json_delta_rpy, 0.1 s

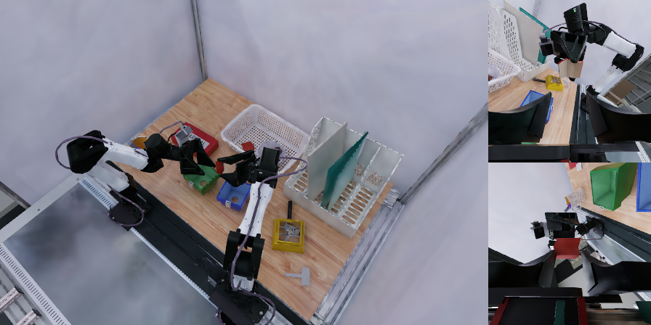R 254 -16 289, 0 91 -42, -38 -39 -84, 52. L 230 45 259, 33 -92 23, -85 -17 50, 70. Camera -169 -454 1235, 43 35 -84, 63 -78 0

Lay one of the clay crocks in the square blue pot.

{"right": {"grip": 0.13}, "left": {"position": {"x": 0.1, "y": -0.1, "z": -0.5}, "rotation": {"roll": 0.2, "pitch": 0.0, "yaw": -0.1}}}
